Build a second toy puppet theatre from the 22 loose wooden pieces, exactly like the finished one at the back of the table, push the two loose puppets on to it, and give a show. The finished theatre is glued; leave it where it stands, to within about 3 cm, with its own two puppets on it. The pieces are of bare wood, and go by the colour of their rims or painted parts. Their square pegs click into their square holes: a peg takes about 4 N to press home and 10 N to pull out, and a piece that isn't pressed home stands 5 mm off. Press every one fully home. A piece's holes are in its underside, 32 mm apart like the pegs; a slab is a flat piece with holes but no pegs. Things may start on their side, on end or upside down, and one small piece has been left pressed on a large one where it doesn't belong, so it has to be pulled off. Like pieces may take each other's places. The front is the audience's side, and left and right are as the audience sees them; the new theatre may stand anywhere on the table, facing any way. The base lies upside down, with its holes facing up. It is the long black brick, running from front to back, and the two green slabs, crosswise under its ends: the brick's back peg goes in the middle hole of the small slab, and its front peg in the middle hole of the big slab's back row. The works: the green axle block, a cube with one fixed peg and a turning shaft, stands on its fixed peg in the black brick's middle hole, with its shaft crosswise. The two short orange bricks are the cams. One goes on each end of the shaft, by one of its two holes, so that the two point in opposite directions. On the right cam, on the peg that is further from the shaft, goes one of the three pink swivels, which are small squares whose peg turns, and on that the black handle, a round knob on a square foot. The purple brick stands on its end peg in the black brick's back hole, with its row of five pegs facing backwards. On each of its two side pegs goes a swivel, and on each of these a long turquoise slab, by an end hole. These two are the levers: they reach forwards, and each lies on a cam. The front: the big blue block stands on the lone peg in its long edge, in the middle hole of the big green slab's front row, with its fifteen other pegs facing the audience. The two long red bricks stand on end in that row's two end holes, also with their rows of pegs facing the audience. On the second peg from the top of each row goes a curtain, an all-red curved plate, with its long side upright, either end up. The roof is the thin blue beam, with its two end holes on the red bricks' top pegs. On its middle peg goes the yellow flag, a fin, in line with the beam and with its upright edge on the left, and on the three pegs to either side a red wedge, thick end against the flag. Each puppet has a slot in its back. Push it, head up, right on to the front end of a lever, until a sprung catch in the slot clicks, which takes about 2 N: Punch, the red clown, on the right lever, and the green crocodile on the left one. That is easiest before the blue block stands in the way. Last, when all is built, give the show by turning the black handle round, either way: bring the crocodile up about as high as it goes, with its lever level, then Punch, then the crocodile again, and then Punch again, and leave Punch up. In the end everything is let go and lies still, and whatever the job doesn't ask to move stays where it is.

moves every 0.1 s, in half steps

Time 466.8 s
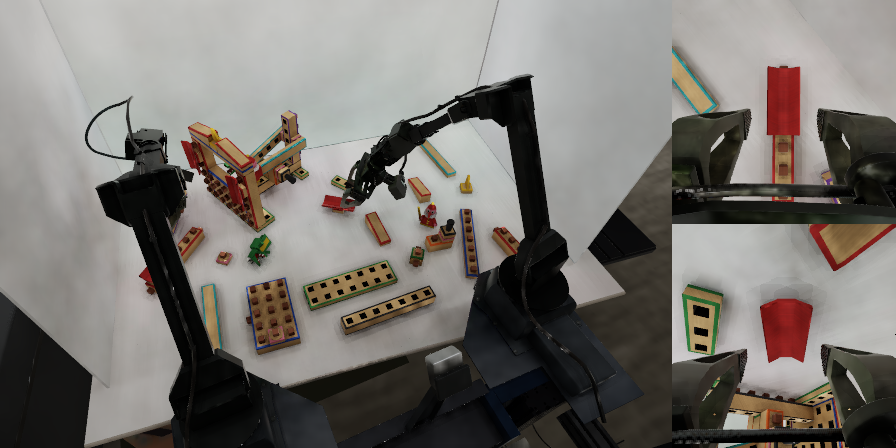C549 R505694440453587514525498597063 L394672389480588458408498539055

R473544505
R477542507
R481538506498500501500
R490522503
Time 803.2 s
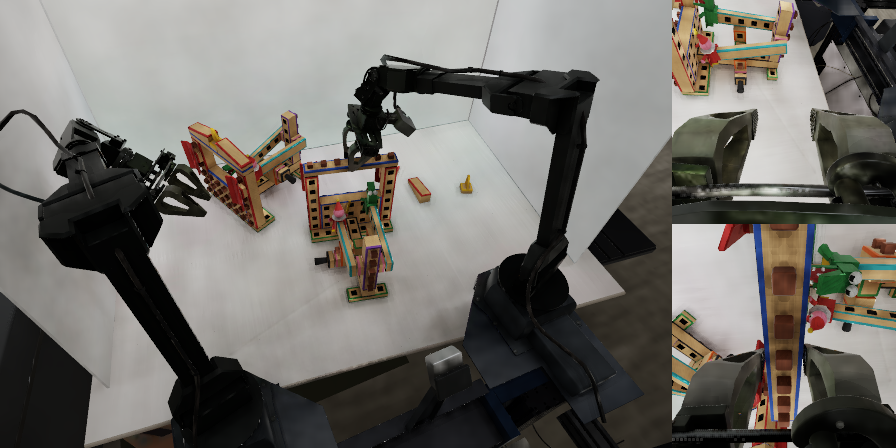C549 R508651426474597498484497599031 L441629373579561488505475403044

R514538488493498492490
R514536488493498492490
R514536485493498492490
R512536487493498492490
R514536488493498492490
R512534487493498492490
R514536488493498492490
R508524491496498495490
R502512493499498498490
R502504496500500500490
R499498496500500500490
R499498496
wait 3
R499500498500498500514
R497498497500500500513
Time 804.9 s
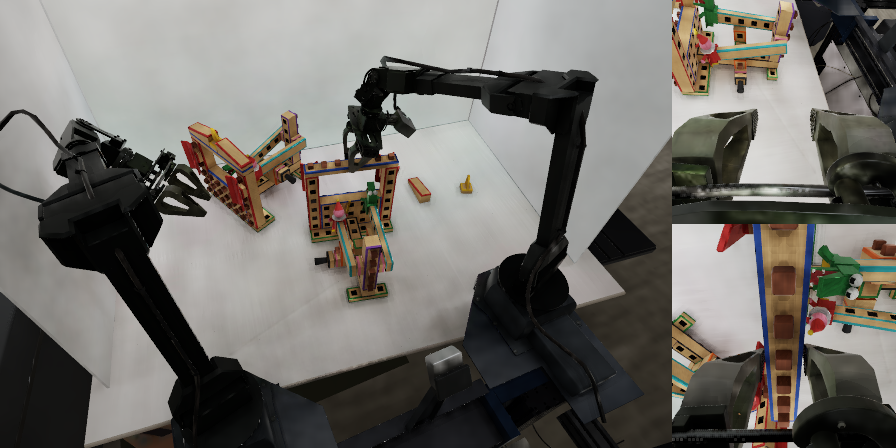C549 R507652425475597498483498599037 L441629373579561488505475403044

R499498498500500500511
R504500505
R507498508
R507498508
R505498506
R505498506
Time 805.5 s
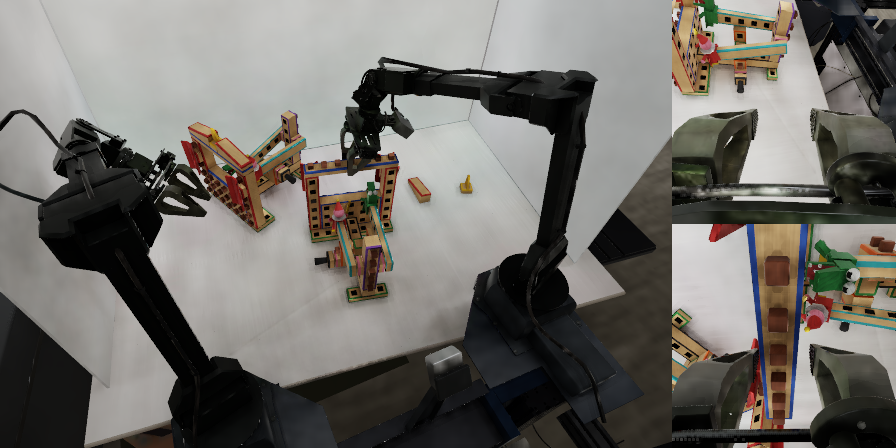C549 R507652425475597498483498598043 L441629373579561488505475403044

R504500505
R503498503
hold
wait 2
R511482498499500498500
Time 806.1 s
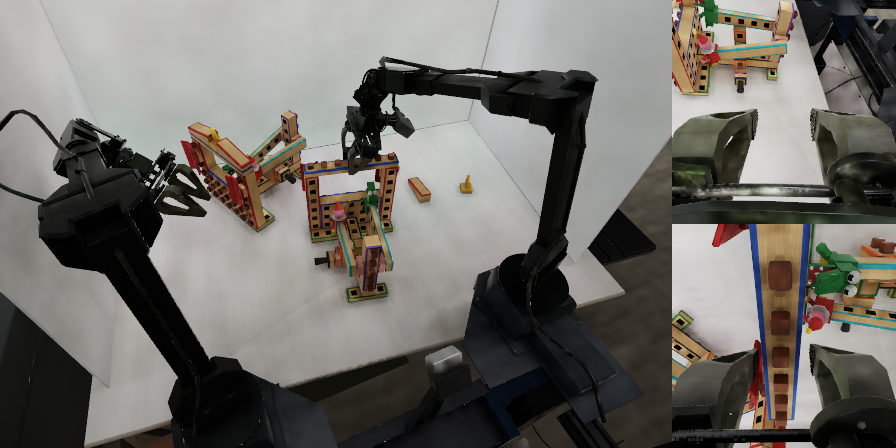C549 R507652425475597497483498599043 L441629373579561488505475403044

R524464498495500497500
R540430510497496497500
R551410519499492496500
R583418553506478492508
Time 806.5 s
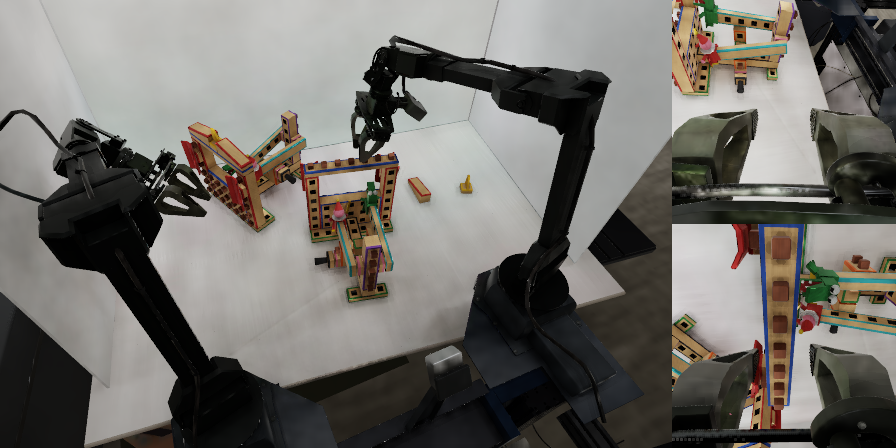C549 R515641427478597494479501598045 L441629373579561488505475403044

R607432582511464488508
R629464600511456485500
R634492604508454482500
R630534596501452483500
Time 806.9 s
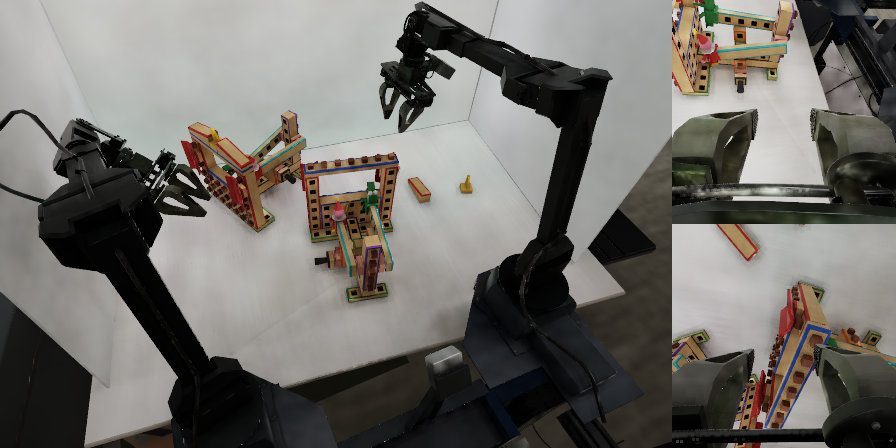C549 R536635444487599497452497587051 L441629373579561488505475403044

R627556589498452486500
R623580576492452488500
R621594567492452491500
R618606554489450496500
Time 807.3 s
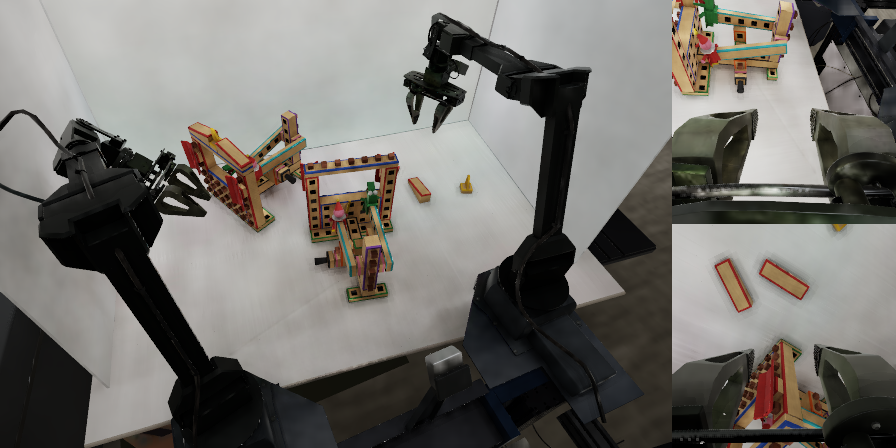C549 R558648457496599491426503567051 L441629373579561488505475403044

R617610547487450498500
R620608539489448502500
R622606535488446508500
R622604525489444512500
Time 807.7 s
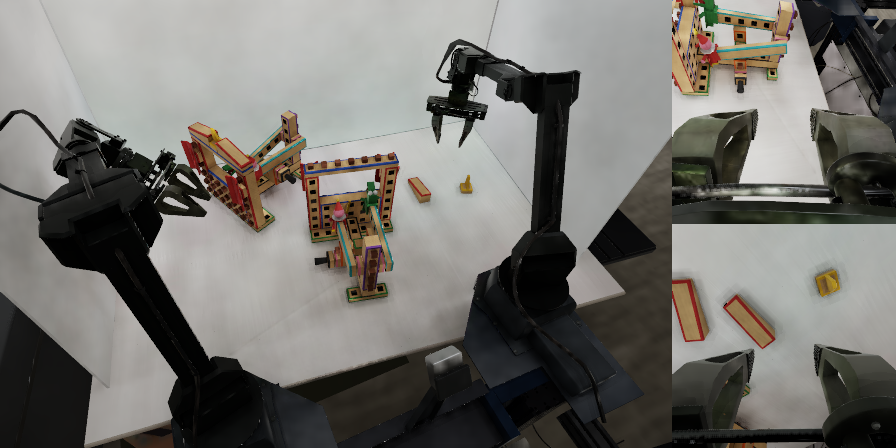C549 R579667464498598482407505537051 L441629373579561488505475403044

R622602519490444513500
R601598510493450514500
R582596506496458511500
R542580493495476507500
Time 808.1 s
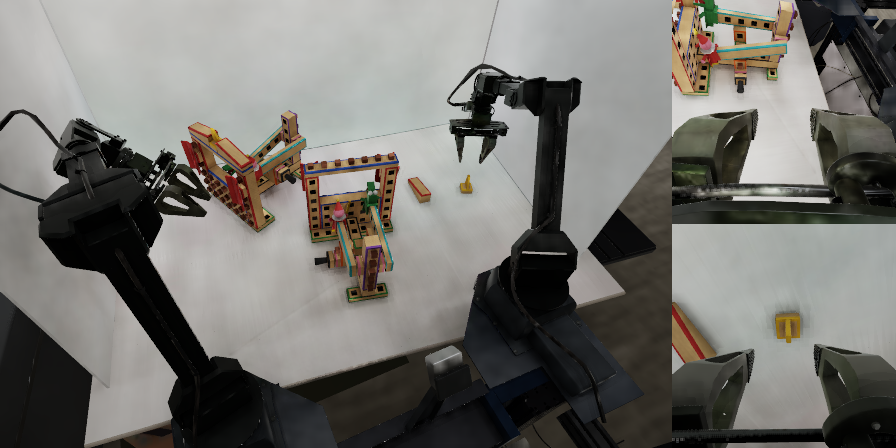C549 R596685466497597477400499508051 L441629373579561488505475403044

R511564485497490503500
R494538487
R492520488
R495510491
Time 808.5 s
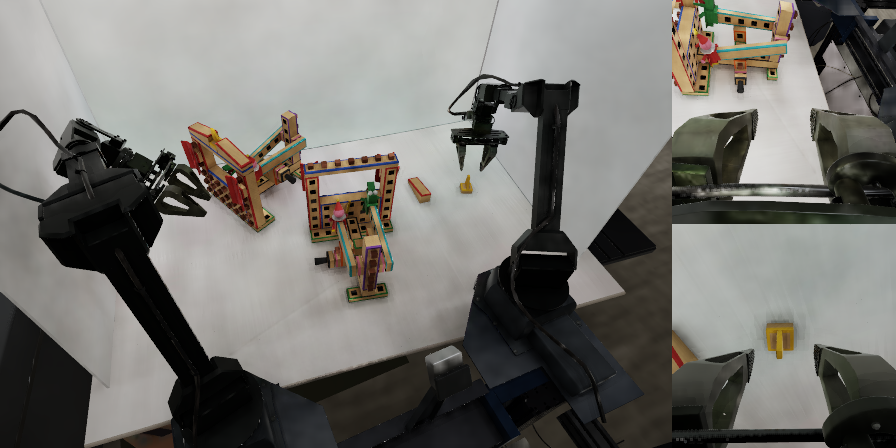C549 R598690465497597477400498506051 L441629373579561488505475403044

R495508491
R493508492
R492508494
R495506494
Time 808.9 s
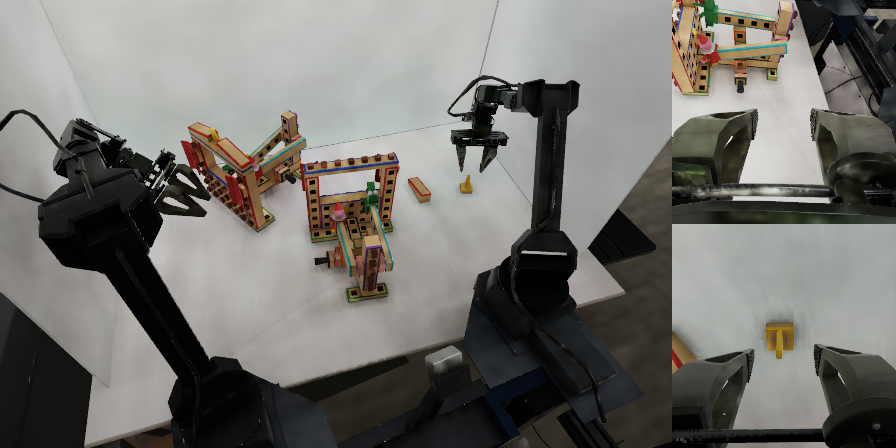C549 R598691464497597476400498506051 L441629373579561488505475403044

R495504497
hold
hold
hold
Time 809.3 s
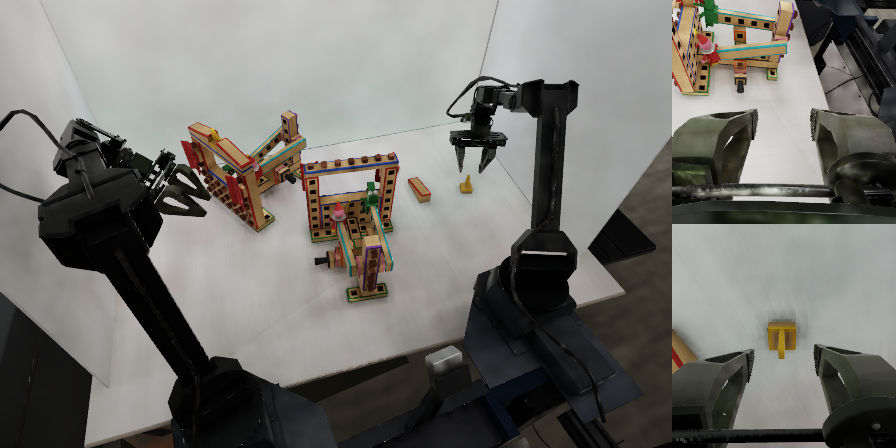C549 R597691464497597476400498505051 L441629373579561488505475403044

hold
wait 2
R502514499
R500530497502502499500
R502546490
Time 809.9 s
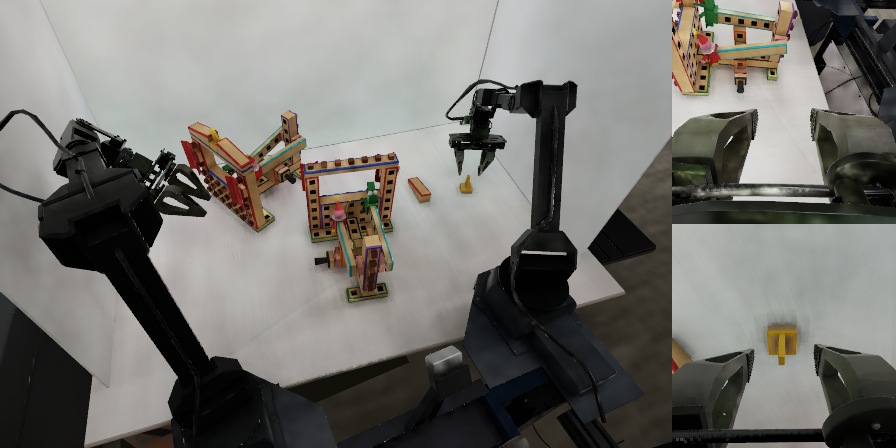C549 R597694464497597476400498505051 L441629373579561488505475403044

R501552486
R501548483499502498500
R499542480497502500500
R500526487
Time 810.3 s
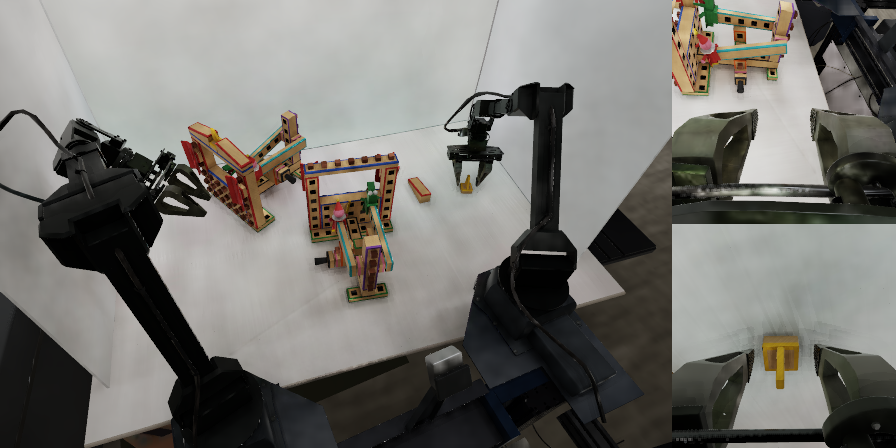C549 R597702461497597476400499505051 L441629373579561488505475403044

R500510494
hold
hold
hold
hold
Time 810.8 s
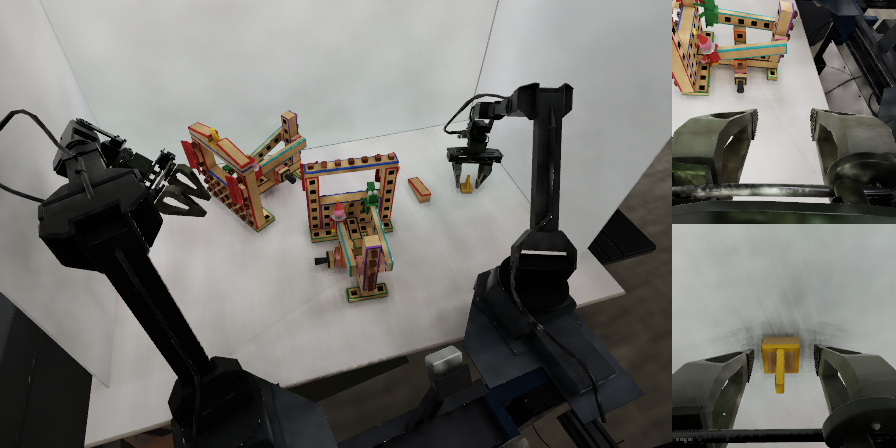C549 R597703461497597475400499505051 L441629373579561488505475403044

R500500500500500500460
R500500500500500500460
R500500500500500500464
R500500500500500500471
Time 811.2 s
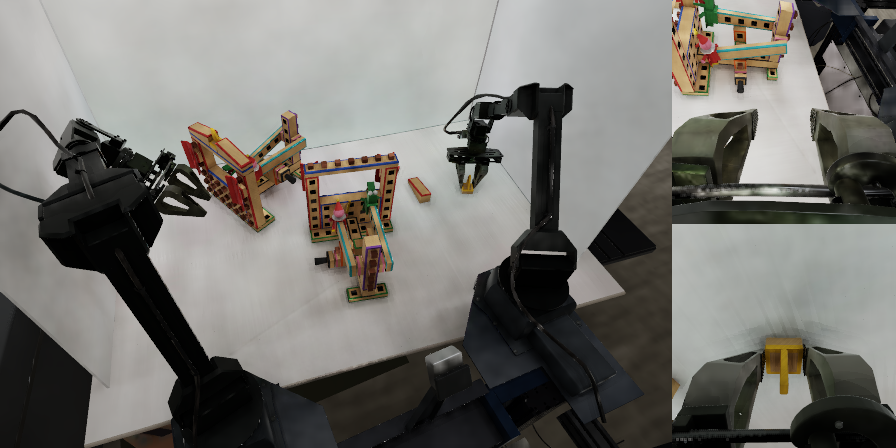C549 R597703461497597475400499506030 L441629373579561488505475403044

R500500500500500500471
R500500500500500500471
R499478496497500500490
R498454491494500500490
R480410499499508498490
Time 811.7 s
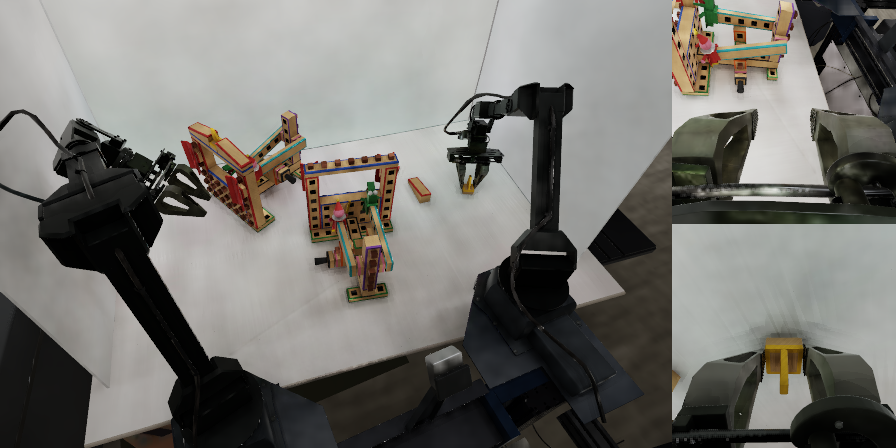C549 R597700459497596472400499507030 L441629373579561488505475403044

R464372510505514496490
R425358517512528495490
R398362516515540495490
R377372513517548496490
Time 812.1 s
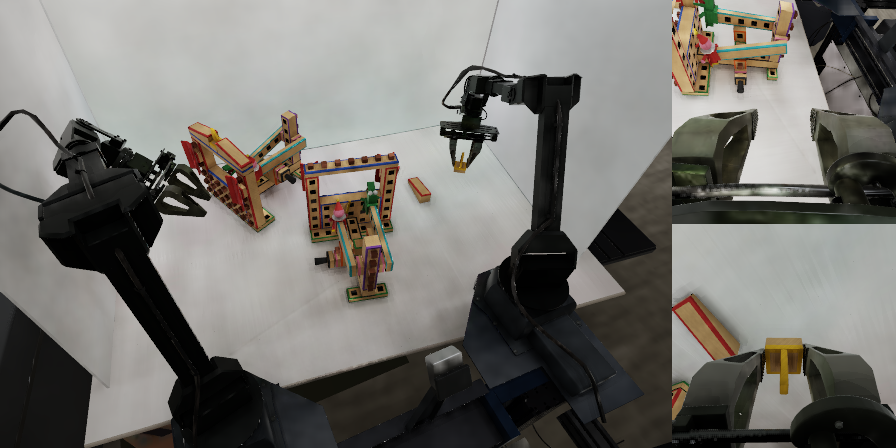C549 R587682460496597476403502524030 L441629373579561488505475403044

R371378506516552497490
R370386496513552500490
R370390487513552502490
R368390479511552504490
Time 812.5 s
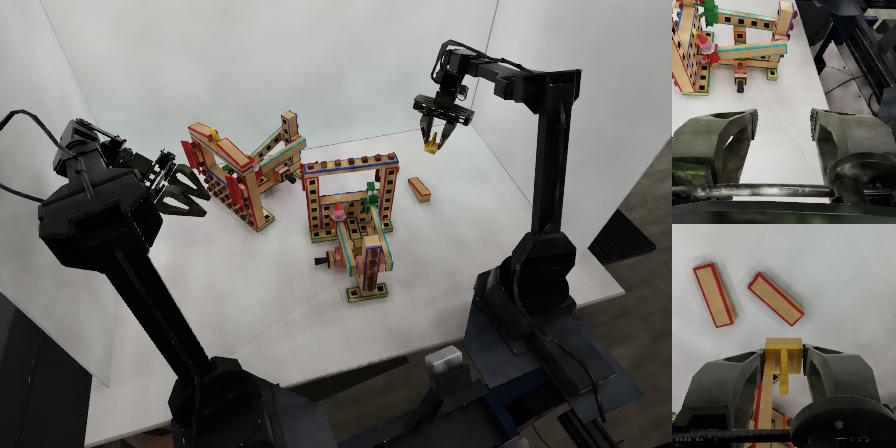C549 R564664459490598485417501556030 L441629373579561488505475403044

R369390470510552505490
R367396459508550506490
R368400450507548508490
R367412435504548507490
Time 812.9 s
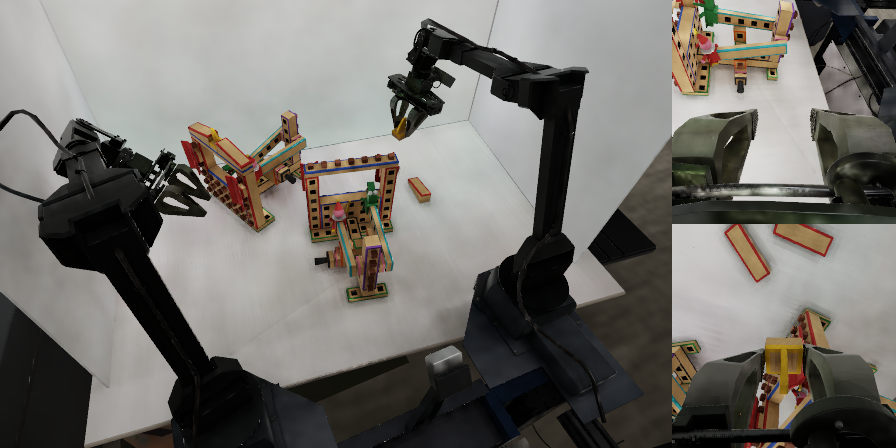C549 R538645451483598493446496584030 L441629373579561488505475403044

R368422423502548509490
R372440412499546508490
R377452406499546508490
R404482419499538508490
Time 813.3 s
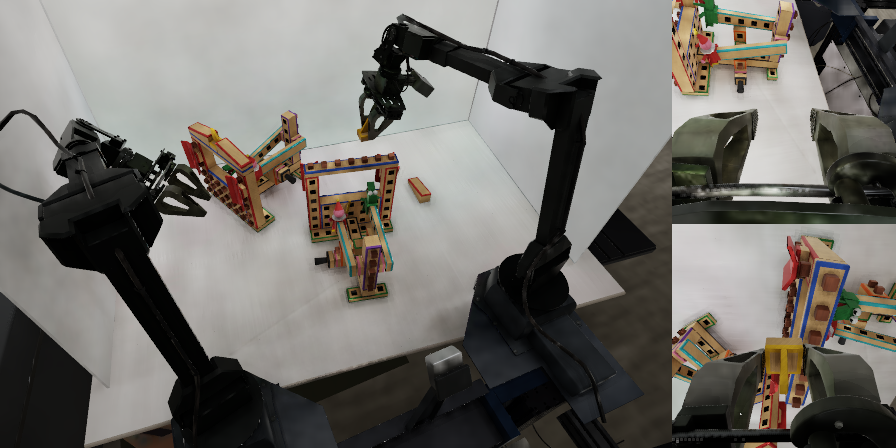C549 R516637435477597497474497597030 L441629373579561488505475403044

R426506429498530507490
R466530458497516503490
R495544478497506500490
R506528495
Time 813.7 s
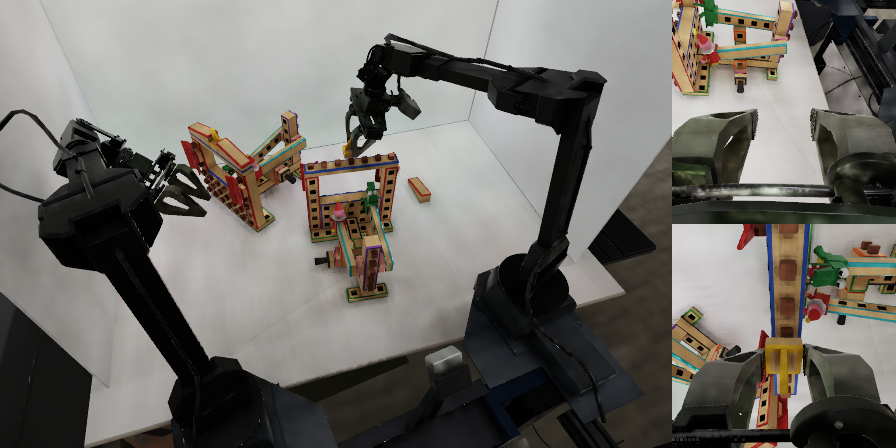C549 R509642427475597497484499599030 L441629373579561488505475403044

R506510500
hold
R503496503
R501496504
R501496504
R501494504
R503496503
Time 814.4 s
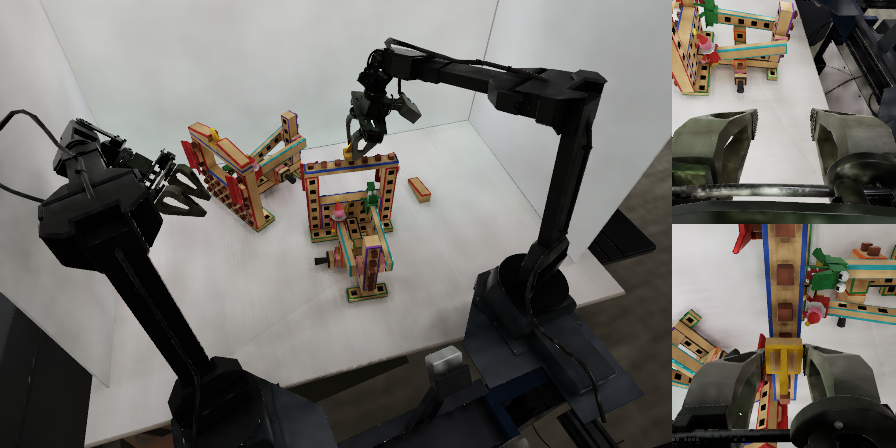C549 R510643427476597497484499599030 L441629373579561488505475403044

R503496503
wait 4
R499502498
R499504496499498498490
R499504496
R499506496
R499508498
R500508497
R500508497
R499508496
R500508497
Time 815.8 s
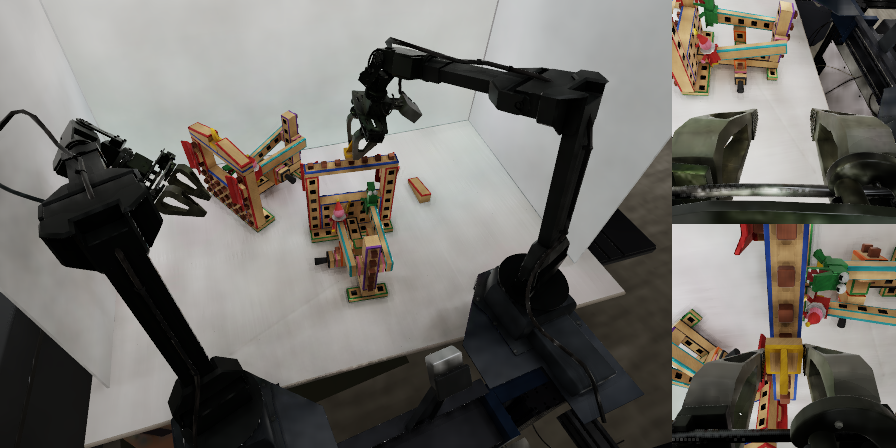C549 R510643427475597498484498599030 L441629373579561488505475403044

R499506498
R497506497
R499506498
R497506497
R500506497
R499506498
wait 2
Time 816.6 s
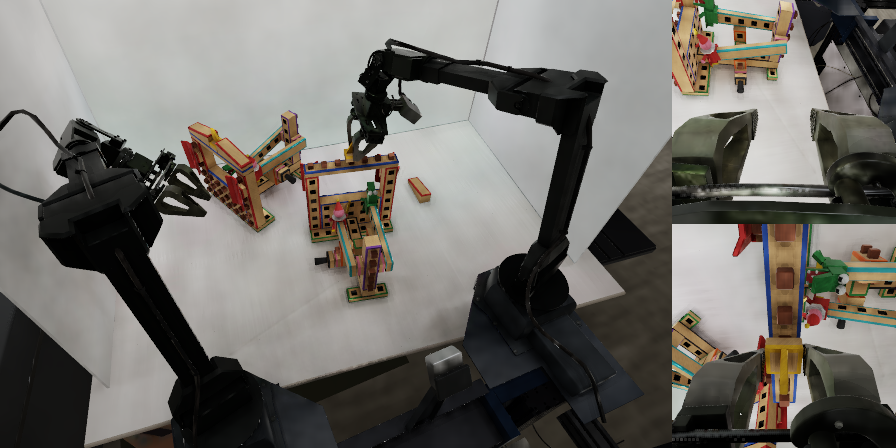C549 R510644426476597497484499599030 L441629373579561488505475403044

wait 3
R499500498
R499502498
R499504498
R500504500
R502506499
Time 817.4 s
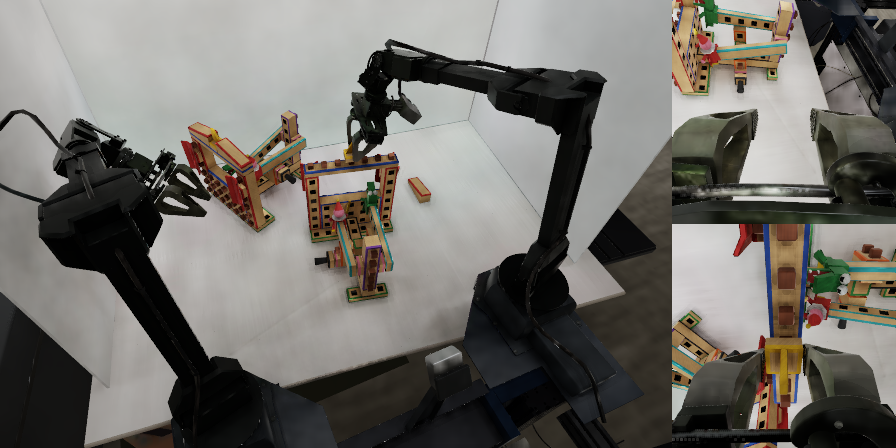C549 R510644427476597497484498599030 L441629373579561488505475403044

R502504499
R500506497
R500506497
R502506499
R502506499
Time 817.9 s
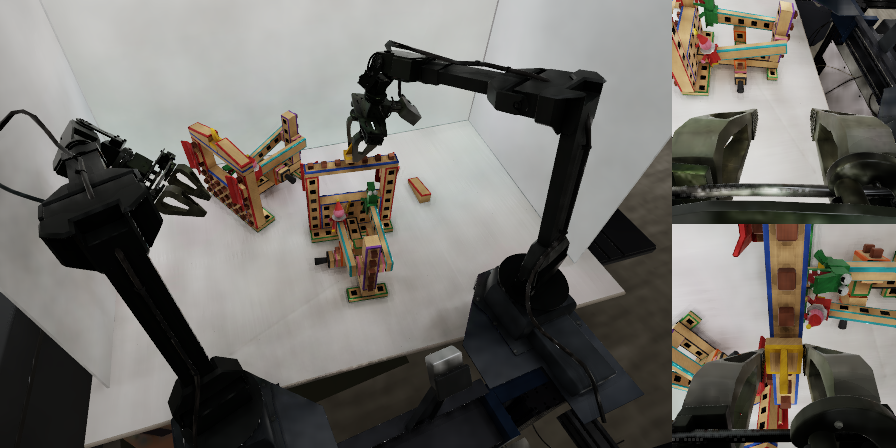C549 R510645427475597498484498599030 L441629373579561488505475403044

R502508499
R502508496
R503510497
R503510497
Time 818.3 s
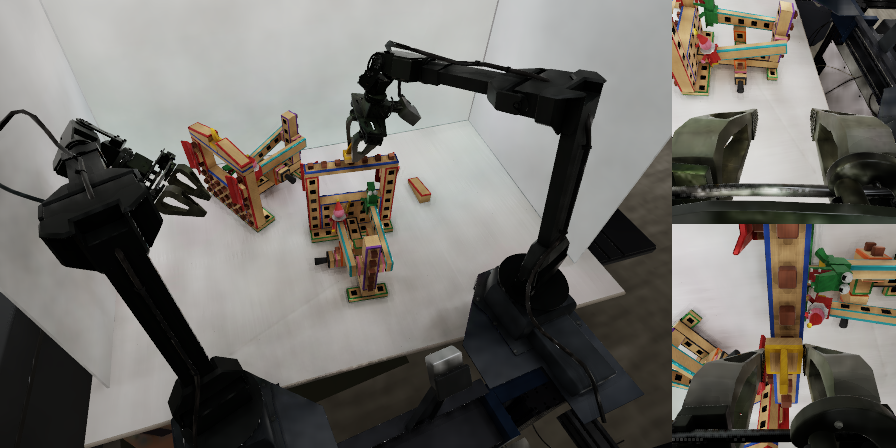C549 R509645427475597498484498599030 L441629373579561488505475403044

R500500500500500500490
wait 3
R505504493
R511504485497498497490
R505506485
R500506487
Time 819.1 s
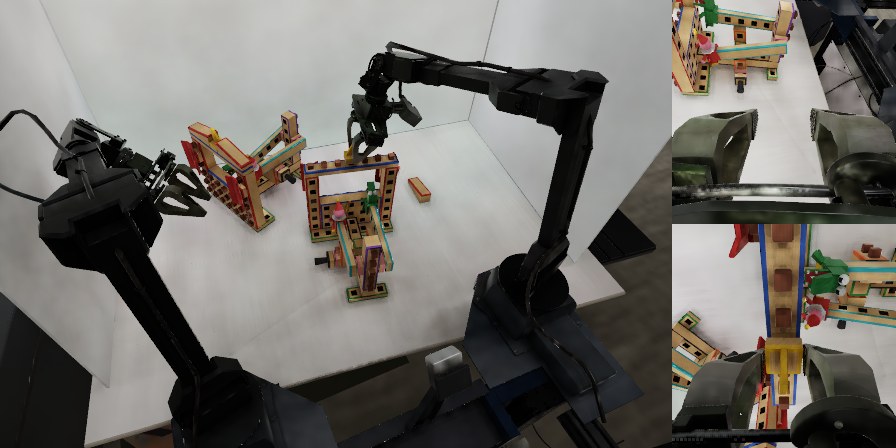C549 R510645426475597497484499599030 L441629373579561488505475403044

R496502495
R493502501
R497500505
R499496508
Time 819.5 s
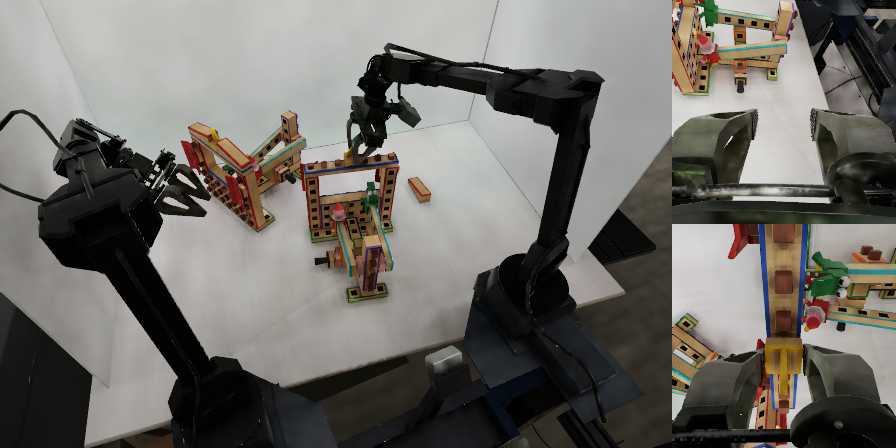C549 R510646426476597497484499599030 L441629373579561488505475403044

R502494509
R506494510
R507496505
R508494501
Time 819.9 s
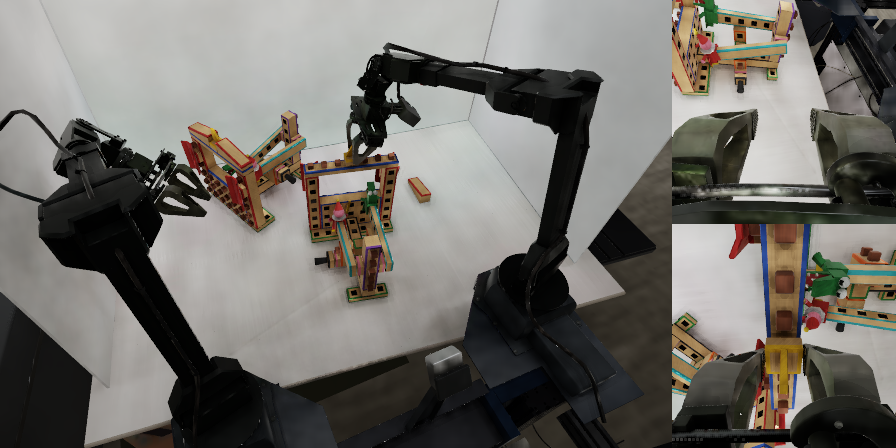C549 R510646426476597496483500598030 L441629373579561488505475403044

R505494496
R501496492
R499494493
R498494494
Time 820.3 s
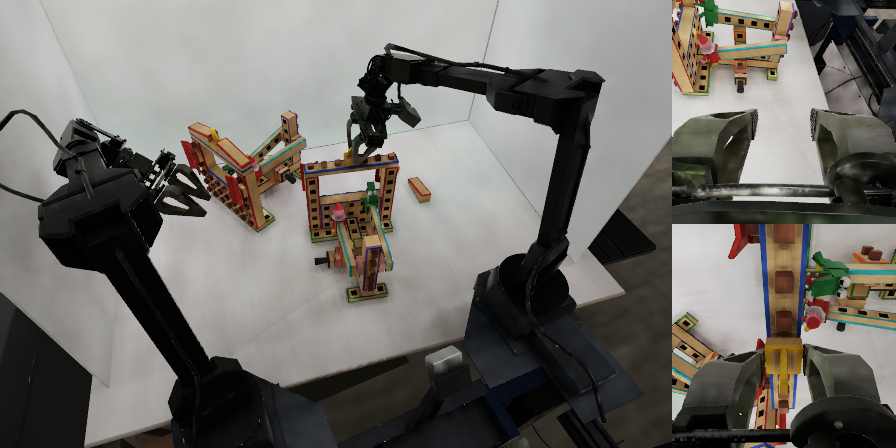C549 R510646426476597497483499599030 L441629373579561488505475403044

R495494497
R496496498
R497494503
R500494506
R502496506
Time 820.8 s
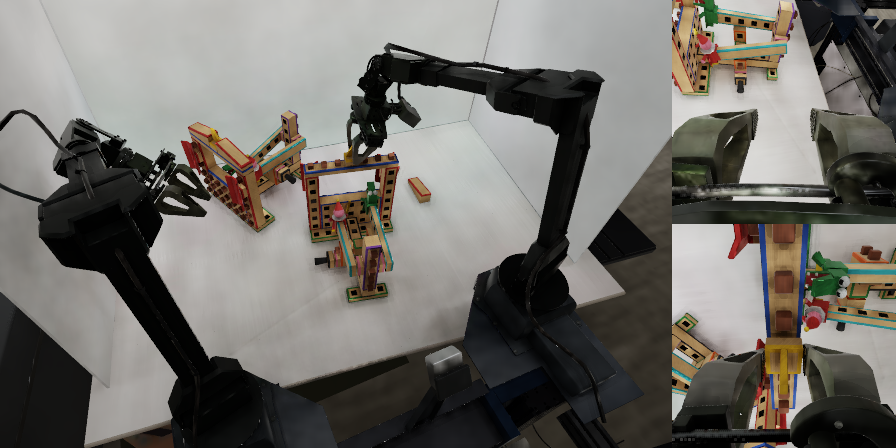C549 R510646426476597496483500599030 L441629373579561488505475403044

R505494506
R504494505
R503494500
R502494499
R499494496
R499496498
R500498500
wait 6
R500506500
R500514500
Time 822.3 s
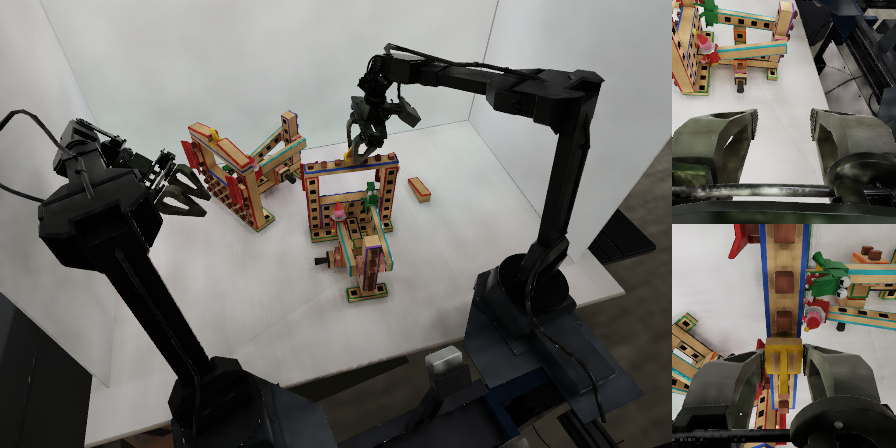C549 R510646426476597496483499599030 L441629373579561488505475403044

R503518497500500497490
R505520496
R506522495497498497490
R508524493496498495490
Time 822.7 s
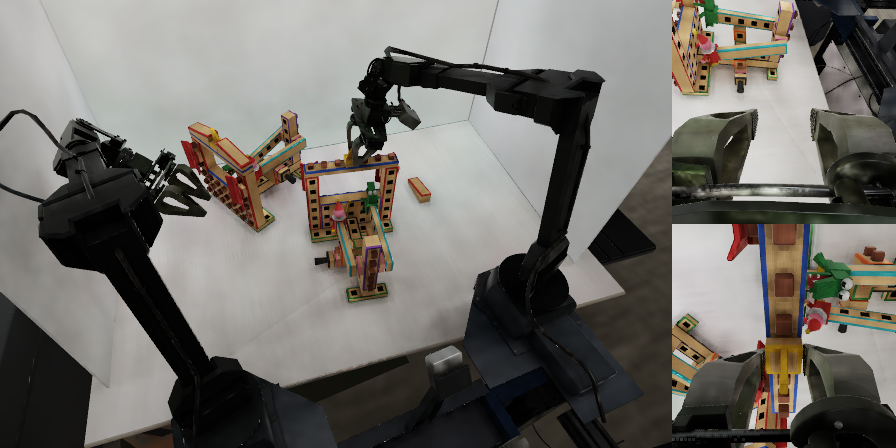C549 R510647426476597497483499599030 L441629373579561488505475403044

R508526493495500494490
R508526493495500494490
R508528493495498494490
R508526493495500494490
R508526493495500494490
R508526493495498494490
R505518496496500495490
R502510499499500498490
R500504500
R498498501500500500490
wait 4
R500500500500500500514
R500500500500500500514
R498500501500500500511
hold
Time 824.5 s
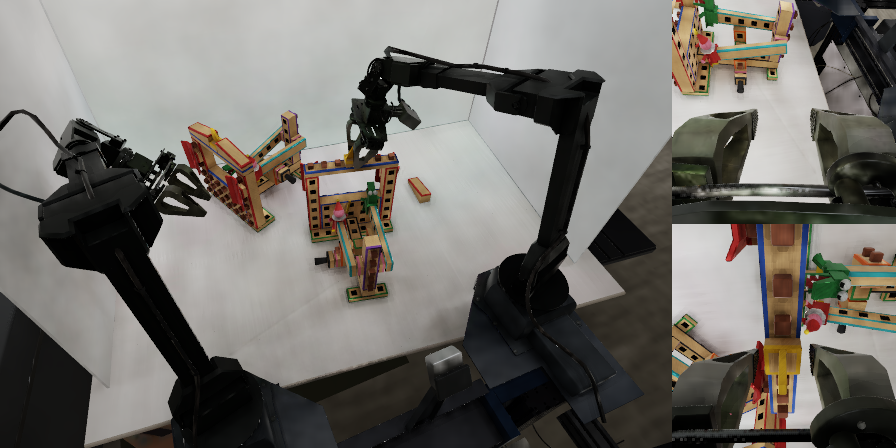C549 R510647426476597497483499599043 L441629373579561488505475403044

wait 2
R508480501499500498500
R520460499495500497500
R535432510500496497500
R541410523509492498500
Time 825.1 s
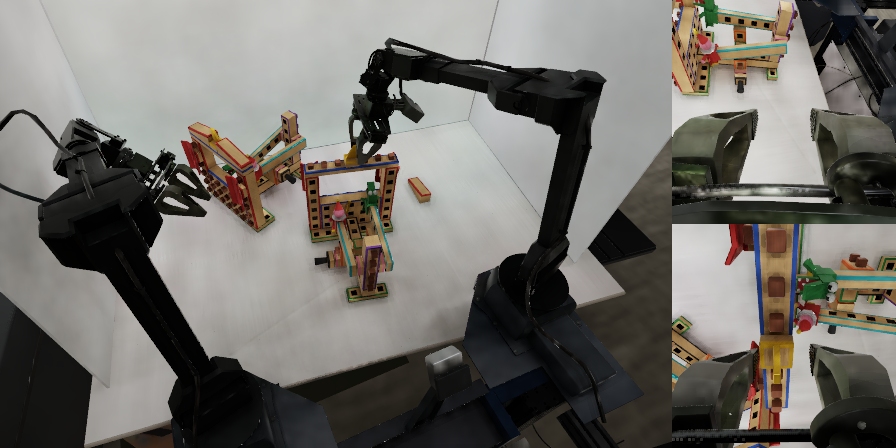C549 R513642425479598494481502598043 L441629373579561488505475403044

R553426555520476493506
R559452581532460488506
R563496610536450480505
R563532628535446473500
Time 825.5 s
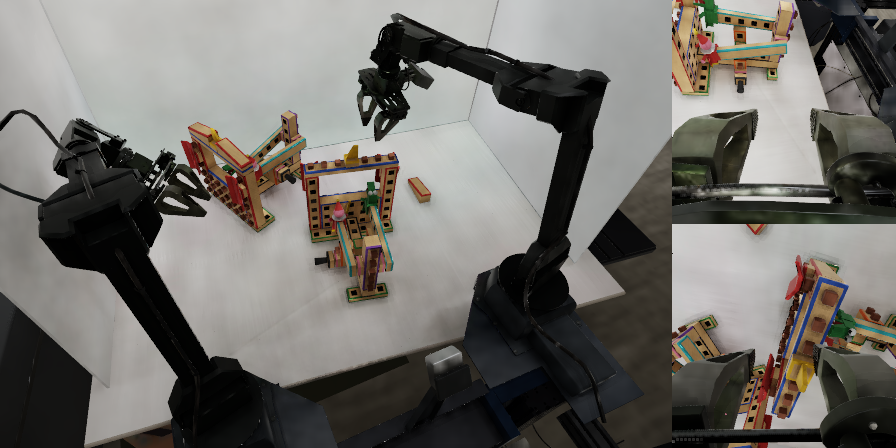C549 R521636439488599507454488588049 L441629373579561488505475403044

R557566633531446471500
R548582630529448472500
R545602620525452473500
R546616608522452476500
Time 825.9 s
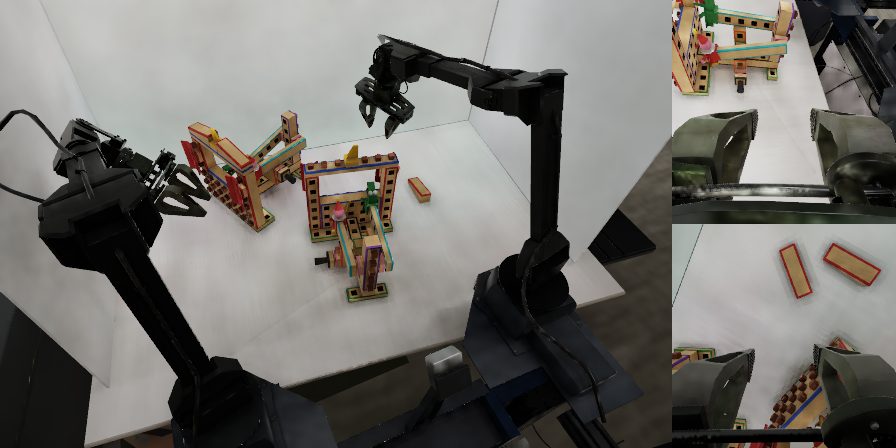C549 R528653460500598520426486566050 L441629373579561488505475403044

R553628586516452478500
R557636570513452478500
R559638541506460479500
R556632523501468483500
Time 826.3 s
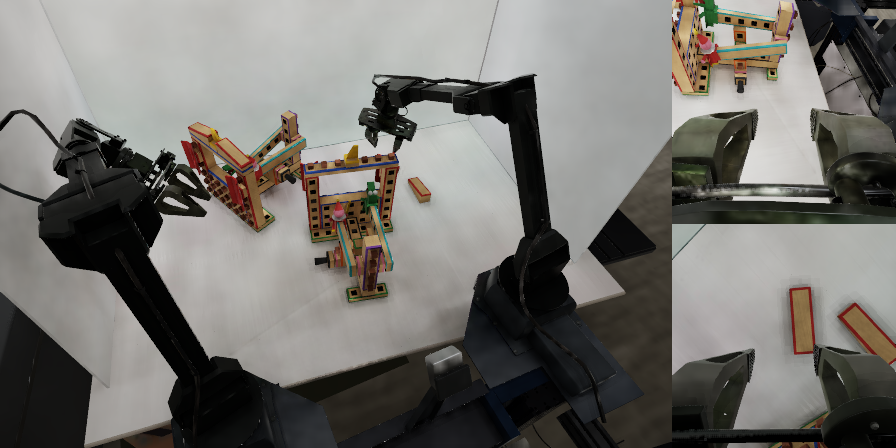C549 R535677471506596528409493541050 L441629373579561488505475403044

R545604509498482489500
R534578503495492491500
R523538502
R515514503
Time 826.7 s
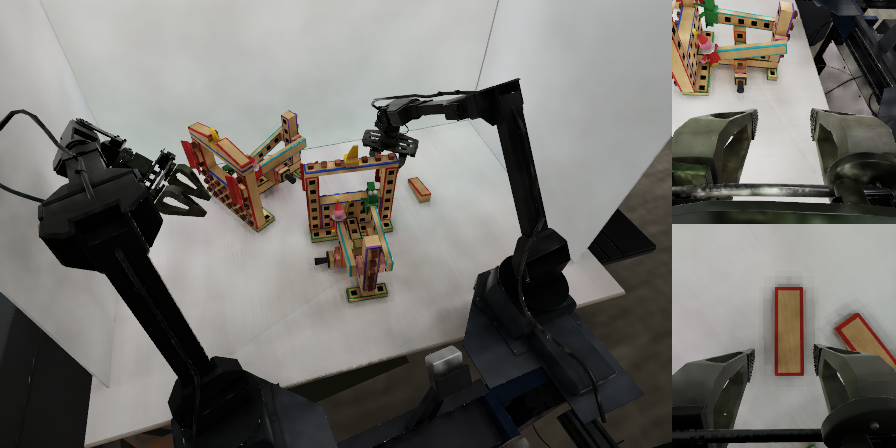C549 R539690471509596525407499536050 L441629373579561488505475403044

R511498506
R509494508
R509494508
R509494508
R511496506
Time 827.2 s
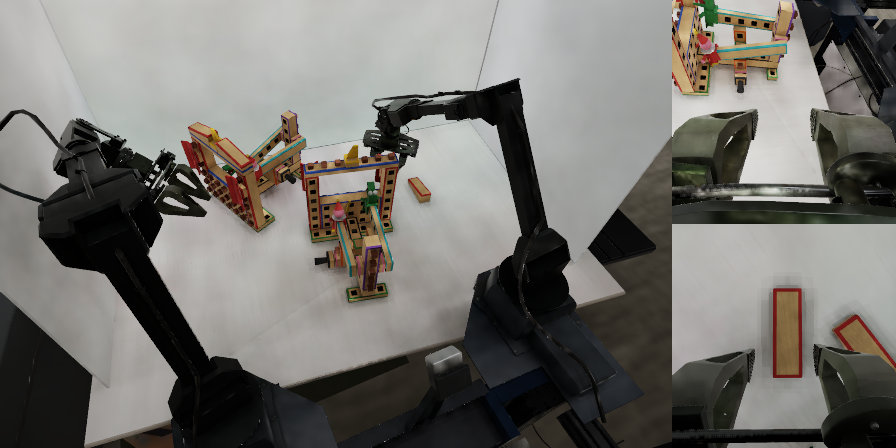C549 R539690471509596525407499536050 L441629373579561488505475403044

R507494505
R503496503
R498496501
R498496501
R498496501
R498496501
R500496500
R500496500
hold
R500496500
R500496500
hold
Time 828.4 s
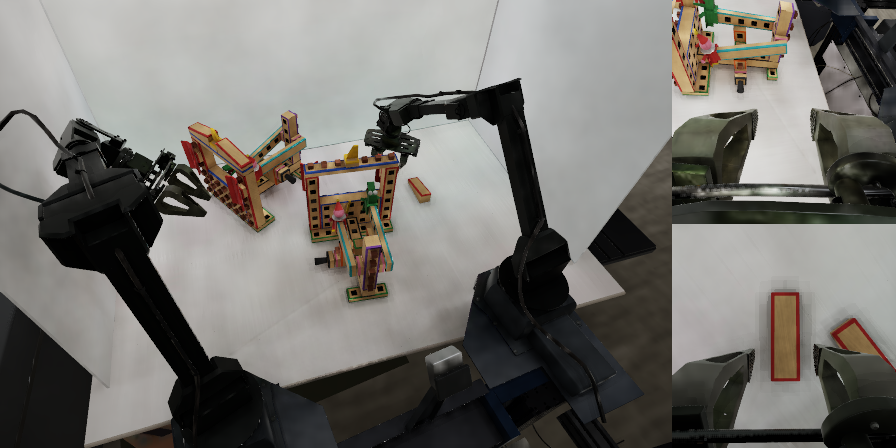C549 R540690471509596526407499536050 L441629373579561488505475403044

hold
hold
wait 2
R502514506501502502500
R505528512
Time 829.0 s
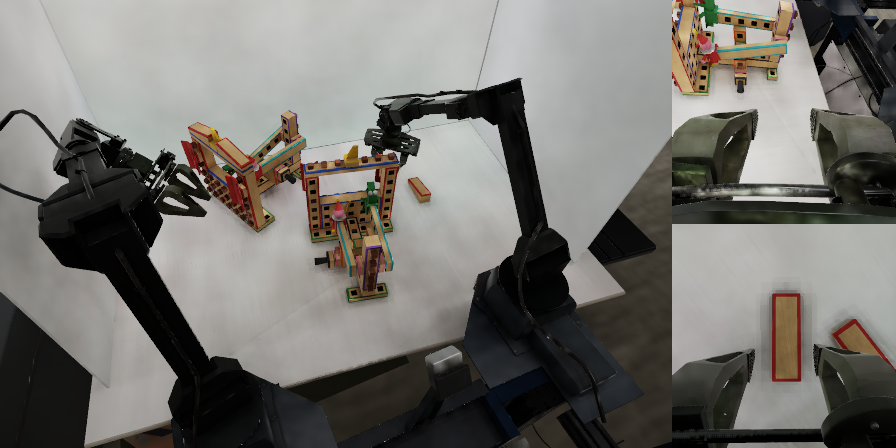C549 R540690472508596527407498536050 L441629373579561488505475403044

R507546515
R510564512
R506564510
R504560507
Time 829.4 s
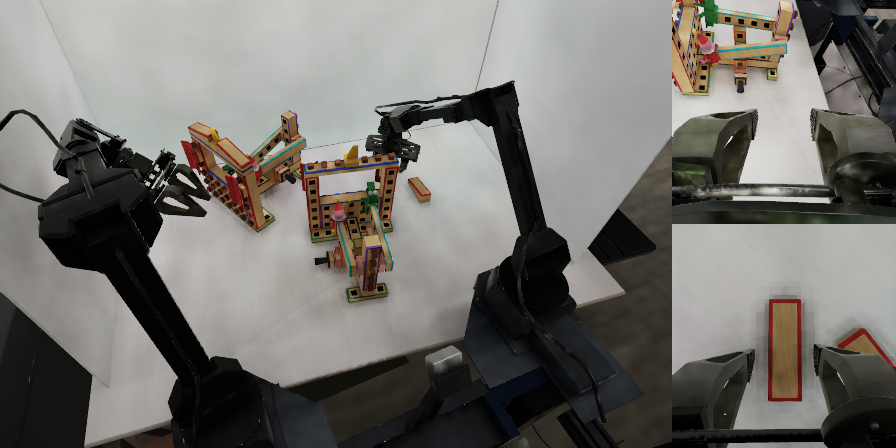C549 R541696474508596527407498536050 L441629373579561488505475403044

R502542506
R501526504
R501516504
R500516503
R501516502
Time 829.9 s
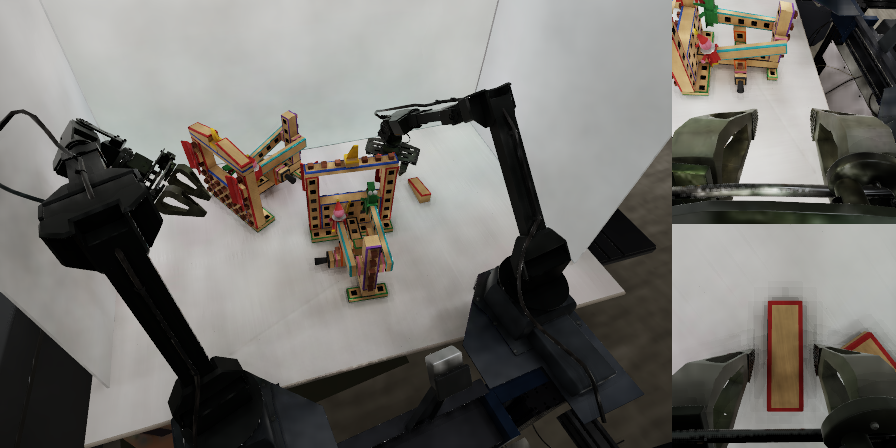C549 R542700474508596527407498536050 L441629373579561488505475403044

R501516502
R501510502
R501506502
R500504500
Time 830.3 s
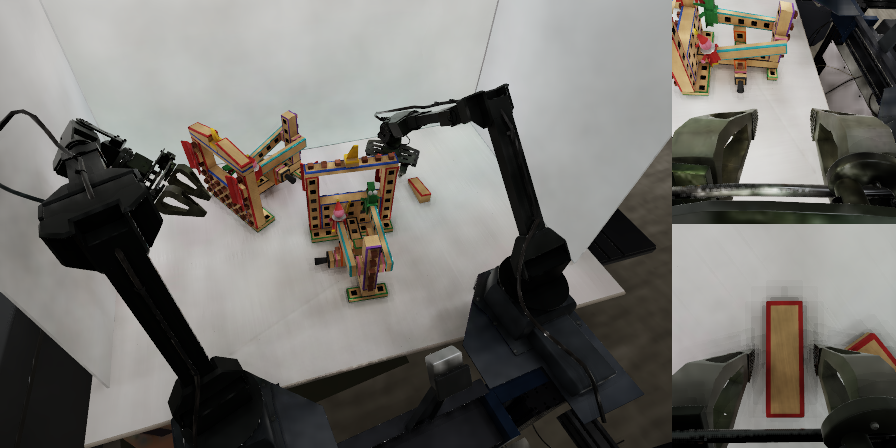C549 R542701474509596526407498537050 L441629373579561488505475403044

hold
hold
hold
hold
R499500498498500501460
